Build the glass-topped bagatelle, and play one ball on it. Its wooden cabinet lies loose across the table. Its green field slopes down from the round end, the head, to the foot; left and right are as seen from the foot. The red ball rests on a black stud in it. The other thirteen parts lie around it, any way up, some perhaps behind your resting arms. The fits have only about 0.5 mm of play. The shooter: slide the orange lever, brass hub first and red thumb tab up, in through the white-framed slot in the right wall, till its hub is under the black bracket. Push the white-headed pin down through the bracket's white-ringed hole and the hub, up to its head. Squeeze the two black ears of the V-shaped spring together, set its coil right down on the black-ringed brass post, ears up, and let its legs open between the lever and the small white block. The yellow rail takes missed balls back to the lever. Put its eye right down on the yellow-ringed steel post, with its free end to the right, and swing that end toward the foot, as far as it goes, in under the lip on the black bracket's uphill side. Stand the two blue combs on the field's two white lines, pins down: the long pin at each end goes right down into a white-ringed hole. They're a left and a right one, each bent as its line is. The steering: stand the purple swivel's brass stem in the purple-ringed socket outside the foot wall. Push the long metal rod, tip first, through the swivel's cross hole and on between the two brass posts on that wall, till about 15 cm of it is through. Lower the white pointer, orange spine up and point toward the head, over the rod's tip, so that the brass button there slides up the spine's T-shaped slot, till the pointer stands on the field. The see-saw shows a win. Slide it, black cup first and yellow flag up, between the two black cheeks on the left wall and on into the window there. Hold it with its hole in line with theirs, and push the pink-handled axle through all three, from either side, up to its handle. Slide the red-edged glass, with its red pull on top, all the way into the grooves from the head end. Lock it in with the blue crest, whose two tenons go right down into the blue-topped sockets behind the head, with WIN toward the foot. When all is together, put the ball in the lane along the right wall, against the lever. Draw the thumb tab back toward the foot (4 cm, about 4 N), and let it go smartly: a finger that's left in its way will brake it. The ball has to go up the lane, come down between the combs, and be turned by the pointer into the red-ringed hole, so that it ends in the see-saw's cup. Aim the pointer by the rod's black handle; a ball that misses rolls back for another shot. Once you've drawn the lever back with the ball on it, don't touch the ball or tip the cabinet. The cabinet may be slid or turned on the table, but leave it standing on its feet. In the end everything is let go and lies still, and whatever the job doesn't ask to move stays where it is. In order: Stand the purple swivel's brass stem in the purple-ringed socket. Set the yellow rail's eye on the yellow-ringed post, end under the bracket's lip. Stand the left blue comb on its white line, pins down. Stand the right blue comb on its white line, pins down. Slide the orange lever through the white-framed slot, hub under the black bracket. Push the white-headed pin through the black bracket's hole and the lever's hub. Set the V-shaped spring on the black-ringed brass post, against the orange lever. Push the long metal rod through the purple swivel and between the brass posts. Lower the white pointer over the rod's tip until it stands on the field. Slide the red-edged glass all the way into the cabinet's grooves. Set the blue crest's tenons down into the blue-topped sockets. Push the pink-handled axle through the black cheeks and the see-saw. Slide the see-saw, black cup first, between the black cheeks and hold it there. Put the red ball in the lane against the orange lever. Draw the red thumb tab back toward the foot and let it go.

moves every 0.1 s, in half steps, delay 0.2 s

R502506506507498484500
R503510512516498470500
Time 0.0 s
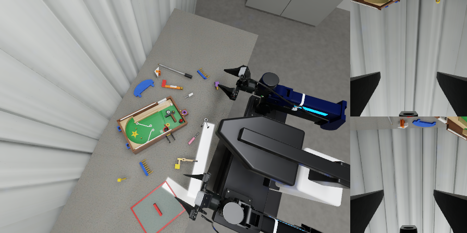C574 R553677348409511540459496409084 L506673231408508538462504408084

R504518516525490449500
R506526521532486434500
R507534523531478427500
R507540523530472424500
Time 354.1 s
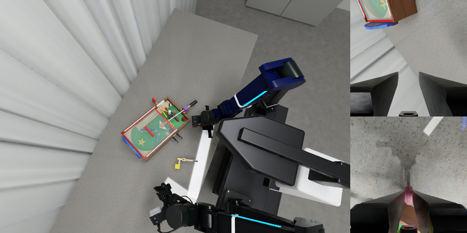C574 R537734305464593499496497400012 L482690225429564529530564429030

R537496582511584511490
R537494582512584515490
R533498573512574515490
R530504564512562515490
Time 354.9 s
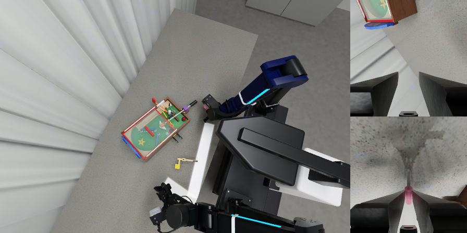C574 R548736327469588537422499437012 L482690225429564529530564429030

R497500510505502502490
R502498510
R504498509
R502498510
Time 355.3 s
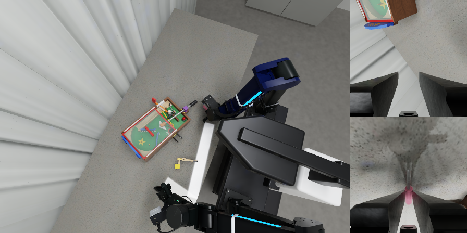C574 R548739328469587538421498438012 L482690225429564529530564429030

R504498509
R504498509
R504498509
R504498509
R504498509
R503498507
R501498504
hold
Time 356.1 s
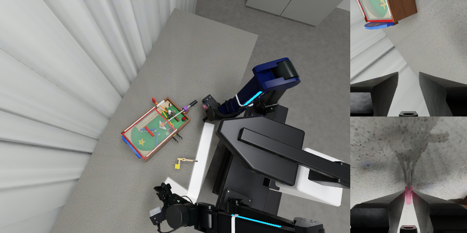C574 R548739329469587539421499439012 L482690225429564529530564429030

hold
R501504502
R501508502
R501512502
R498512501
R498512501
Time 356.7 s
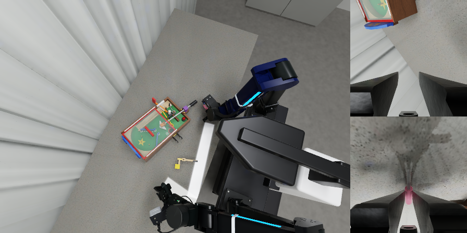C574 R548739329469587539421500439012 L482690225429564529530564429030

R498510501
R498504501
R499502503
hold
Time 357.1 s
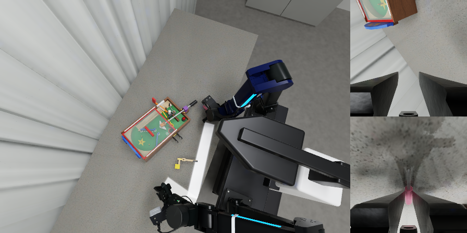C574 R548742329469587540421500439012 L482690225429564529530564429030

hold
hold
hold
R502500499500500500519
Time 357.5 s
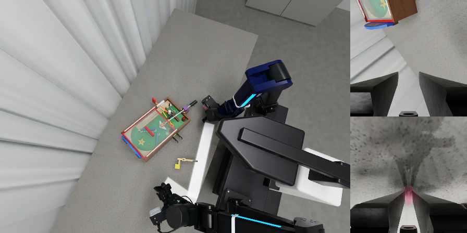C574 R548742329469586540421500439012 L482690225429564529530564429030

R502500499500500500519
R502500499500500500514
hold
hold
hold
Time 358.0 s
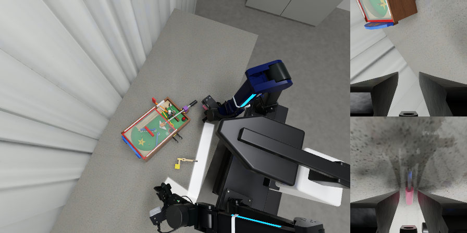C574 R548742329469586540421500439030 L482690225429564529530564429030

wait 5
R504488494
R508476488
R514464486498500494500
R521456487496502491500
R509462501485500474500
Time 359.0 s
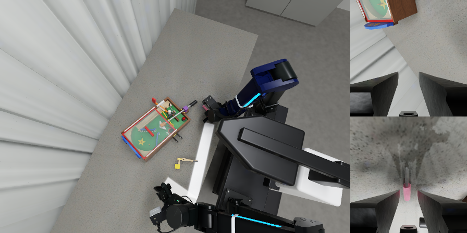C574 R548738327468586539421499439030 L482690225429564529530564429030

R498472516472500457500
R488480530456496449500
R489484532442494446500
R490492528437494456500
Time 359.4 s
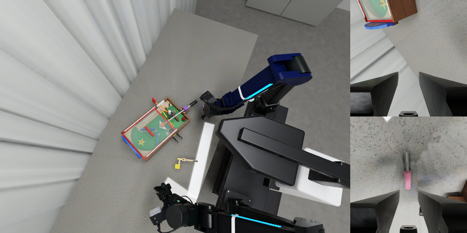C574 R546731329483594529419504441030 L482690225429564529530564429030

R493496520437496467500
R500514504456496481500
R506528493475496491500
R506524489488496496500
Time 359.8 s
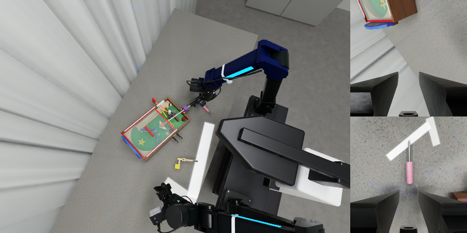C574 R542730336506600494420502440030 L482690225429564529530564429030

R499512496
R497504497
R500502496
R500502496
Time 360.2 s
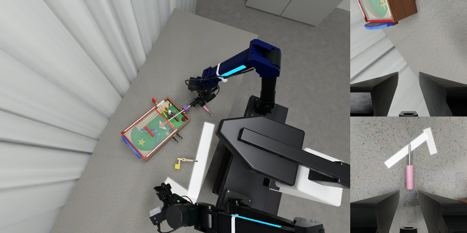C574 R543734336509599488421500439030 L482690225429564529530564429030

hold
hold
hold
hold
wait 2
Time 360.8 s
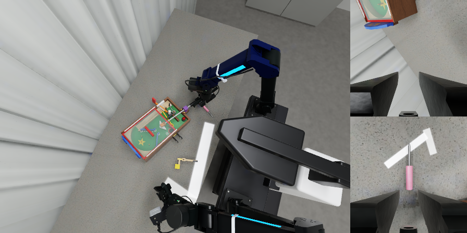C574 R543734335509599487421500439030 L482690225429564529530564429030

hold
R502512499
R503522497
R502524495
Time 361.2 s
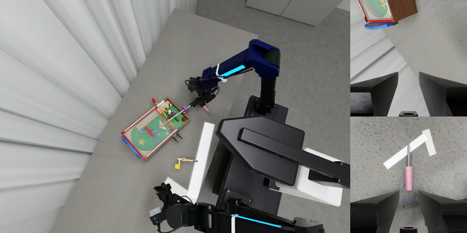C574 R543734335510599486421499439030 L482690225429564529530564429030

R500520496
R500516496
R500516496
R502516495
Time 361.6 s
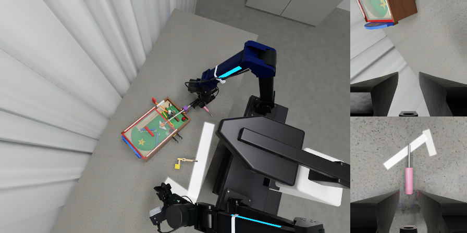C574 R543738335510599486421499439030 L482690225429564529530564429030

R502512495
R500510496
R500510496
R500508496
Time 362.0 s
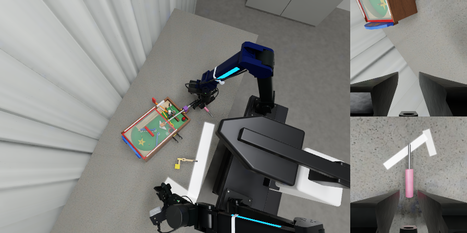C574 R544741334509599486421499439030 L482690225429564529530564429030

R501504497
hold
hold
hold
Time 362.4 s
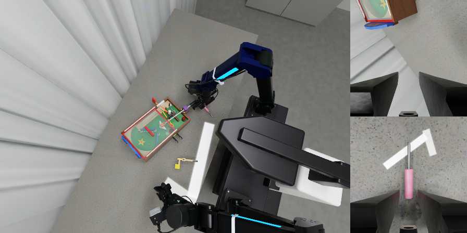C574 R544742334509599486421499439030 L482690225429564529530564429030

hold
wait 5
R500500500500500500470
R500500500500502500470
R500500500500500500485
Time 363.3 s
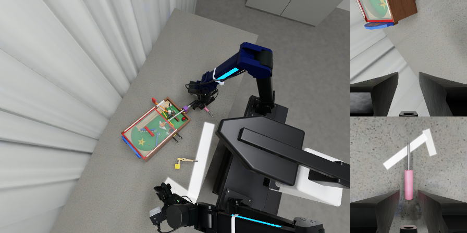C574 R544742334509599486421499439023 L482690225429564529530564429030

R500500500500500500489
R500500500500500500489
R500500500500500500489
R500496500
R500492500
R502492499
R502496499
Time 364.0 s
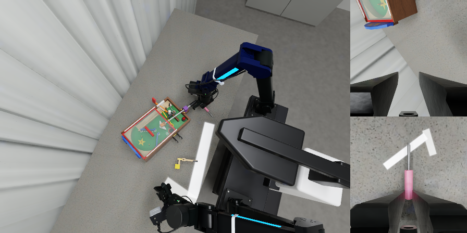C574 R544742334509599486421499439012 L482690225429564529530564429030

hold
hold
L506510504491512499500
L512520508482526498500
L519534514469546497500
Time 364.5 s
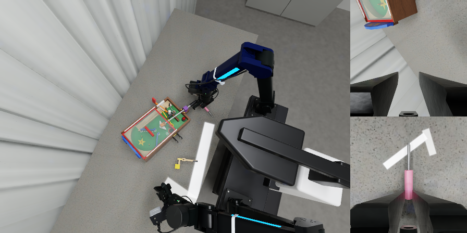C574 R544741334509599486421499439012 L482690225429564529529564429030

L524542518461560498500
L528546521459570499500
L528548521461576500500
L530548522465578503505
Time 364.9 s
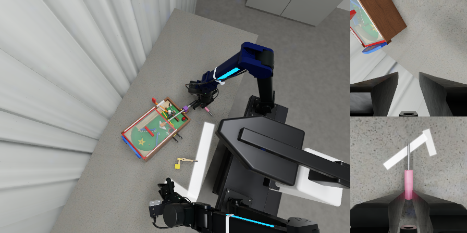C574 R544741334509599486421499439012 L485696228440572535507548413030

L532548522468580506505
L531548524473582509505
L531548524480584508500
L534548525485584510505
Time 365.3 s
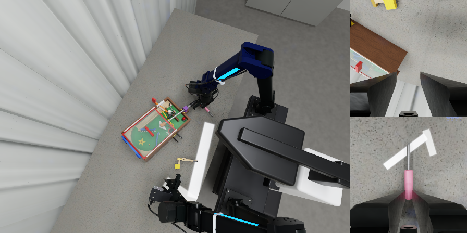C574 R544741334509599486421499439012 L489706231458580543463528411035

L536548525490586513500
L534546527495586515500
L535546529500586517500
L537548528507584519500
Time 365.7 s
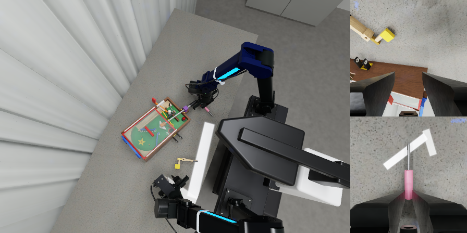C574 R544741334509599486421499439012 L494715235478583551422516440040

L539548528512584519500
L537546528514574518500
L533544530515564516500
L527540530513542510500
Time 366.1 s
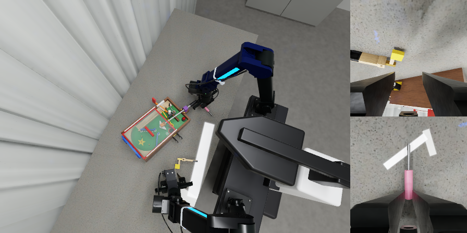C574 R544741334509599486421499439012 L499725240497581559401506487040

L520536529510522504500
L513522521506508500500
L514512514505502496500
L514502509504500494500
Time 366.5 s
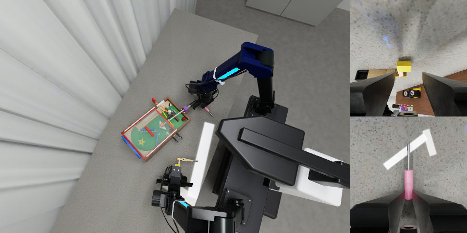C574 R544741334509599486421499439012 L501733244506578562401498511040

L516500507504500494500
L517500504503500492500
L517500504503500492500
L517500504503500492500
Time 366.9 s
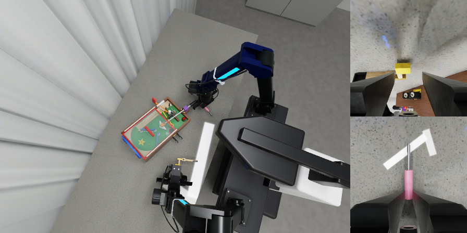C574 R544741334509599486421499439012 L501734245505578562401497512040

L517500504503500492500
L517500504503500492500
L517500504503500492500
L517500504503500492500
L517498504503500492500
L513498506504500494500
L510500503
L507500501
L507500501
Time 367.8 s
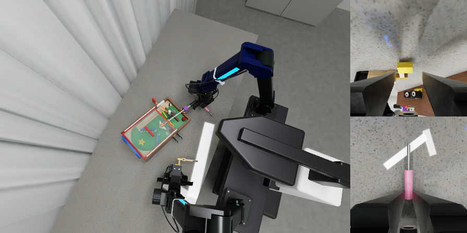C574 R544741334509599486421499439012 L502734245506577563401498512040

L505498502
L505498502
L505498502
L505500502
L505500502
L504500500
L504500500
L504500500
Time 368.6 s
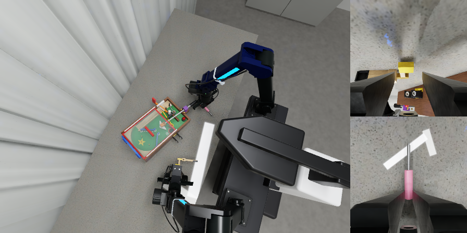C574 R544741334509599486421499439012 L502734245507577564401499512040

hold
L504500500
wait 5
L501510508
L502518516
L500518517
L497514514
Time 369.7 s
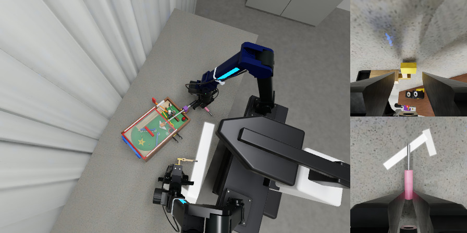C574 R544741334509599486421499439012 L503735246508576564401501512040

L496512510
L497512510
L497512510
L497508508
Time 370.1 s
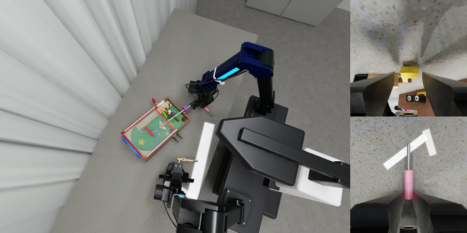C574 R544741334509599486421499439012 L504738249508576564401500512040

L497508508
L497508508
L498506505
L496502501
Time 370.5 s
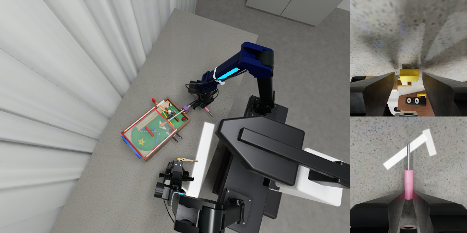C574 R544741334509599486421499439012 L504740250508576564401500512040

L496500500
hold
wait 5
L497502499498500501460
L497502499500500500460
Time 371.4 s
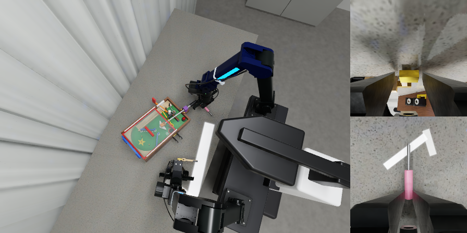C574 R544741334509599486421499439012 L504740251508576564401500512040

L500500500500500500476
L500500500500500500476
L500500500500500500476
L502496499
L502492499
L502494499
hold
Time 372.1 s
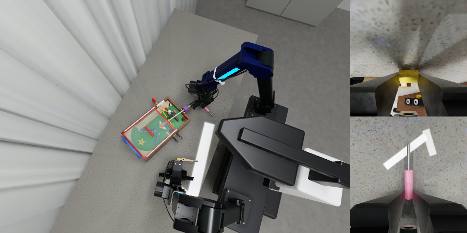C574 R544741334509599486421499439012 L503740251508576564401500512025

hold
hold
L502486499
L502474499
L503460501500496496490
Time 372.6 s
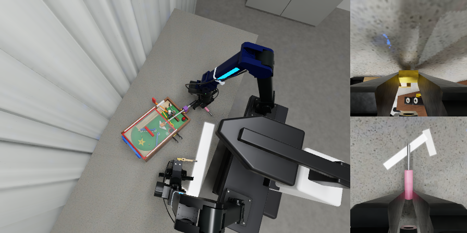C574 R544741334509599486421499439012 L503739251507576564401500512025

L507454501498494490490
L516464507495478472490
L522476511491466456490
L526484511489454444490
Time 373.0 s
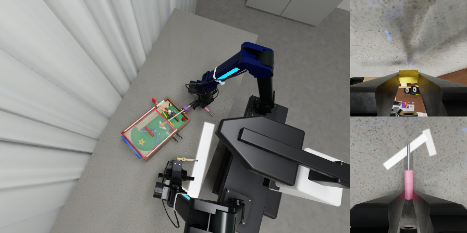C574 R544741334509599486421499439012 L504732251508577564400504508025

L526486511487448441490
L527490513484446438490
L526490516482446438490
L524488516480446439490
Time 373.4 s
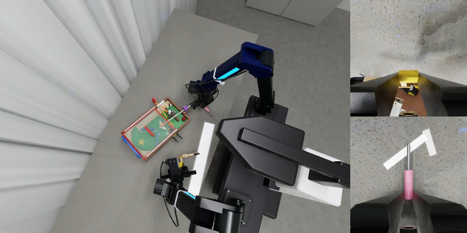C574 R544741334509599486421499439012 L508729253517577561409536479025

L525488514478446440490
L525488514474446441490
L525488514473446442490
L523490515471446443490
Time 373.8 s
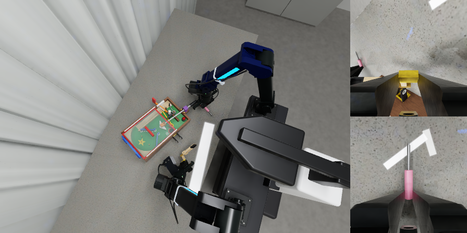C574 R544741334509599486421499439012 L513728255526577558441561447025

L523490515469446444490
L525490514467446444490
L525490514465448445490
L525490514463448446490
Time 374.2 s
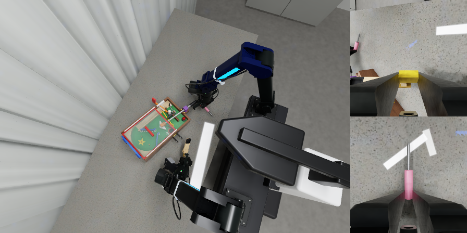C574 R544741334509599486421499439012 L519726257535576554486561422025

L525490514461448446490
L527492513458448448490
L527492513457448451490
L524492512456450453490
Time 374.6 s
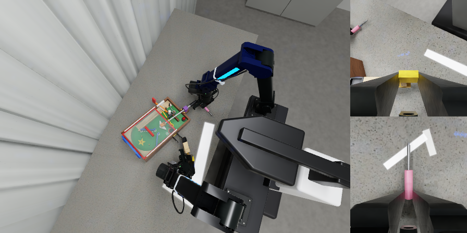C574 R544741334509599486421499439012 L524724260544575549531539413025

L522494513456450453490
L511502513464462465490
L503510512474474474490
L497512508486486486490
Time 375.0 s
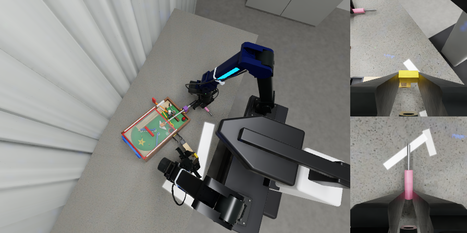C574 R544741334509599486421499439012 L528723263551574544563503422025

L498508505493494494490
L499504503
hold
hold
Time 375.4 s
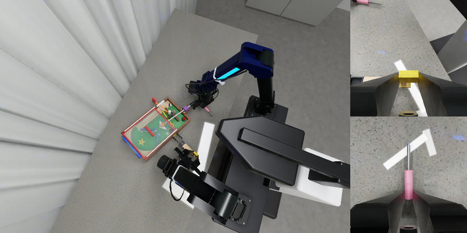C574 R544741334509599486421499439012 L528724264554573543569491428025

hold
L503500501
L503498503502498499490
hold
hold
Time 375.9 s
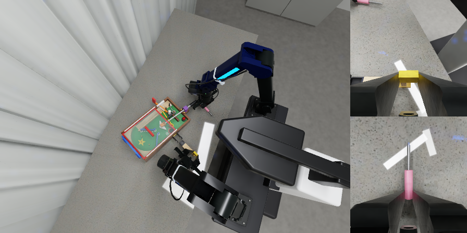C574 R544741334509599486421499439012 L528724265554573543569491428025

L496498501
L495498504
L491498506
L492500507
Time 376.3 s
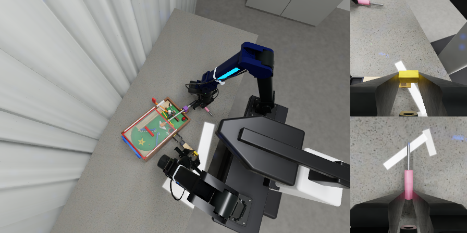C574 R544741334509599486421499439012 L528724265553572544570492429025

L494502507
L492502507
L491502510
L489502511
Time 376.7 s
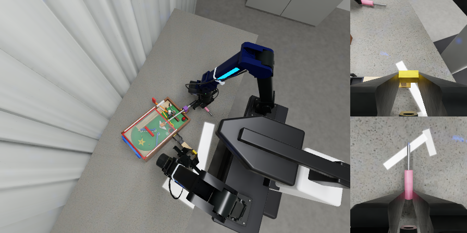C574 R544741334509599486421499439012 L527724267553572544570492429025

L491502506
L493502505
L490502508
L488502509
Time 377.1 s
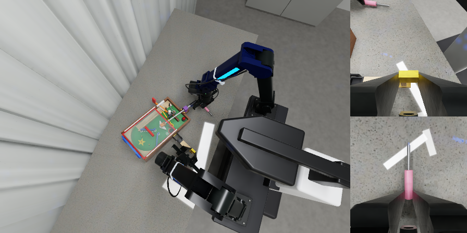C574 R544741334509599486421499439012 L525724268553572545570492429025

L488504509
L488504509
L488504509
L488504509
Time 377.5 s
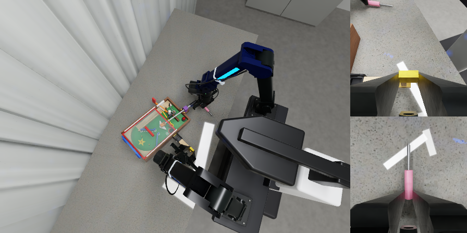C574 R544741334509599486421499439012 L523724270553572545570492429025

L488504509
L488504509
L490504508
L491504506
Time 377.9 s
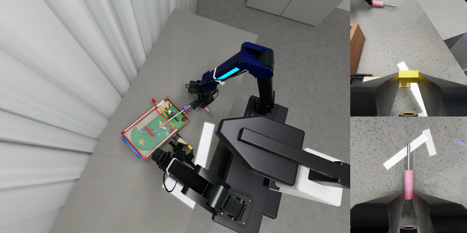C574 R544741334509599486421499439012 L521725273553572545570493429025

L491504506
L490504508
L488504509
L490504508
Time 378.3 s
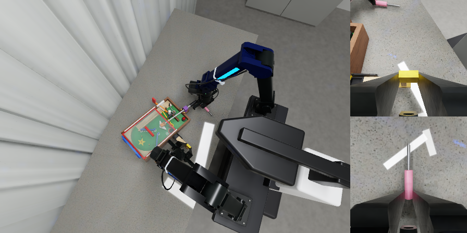C574 R544741334509599486421499439013 L519725274553572545570493429025

L490504508
L488504509
L488504509
L488504509
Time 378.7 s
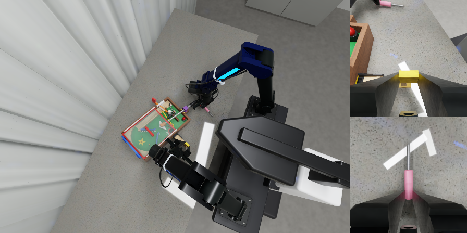C574 R544741334509599486421499439013 L517725277553572545570492429025

L491504506
L492504507
L490504508
L487504511
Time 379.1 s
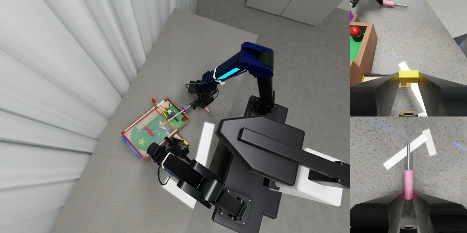C574 R544741334509599486421499439013 L516725278554572545570492429025

L487504511
L489504511
L493504505
L496502501
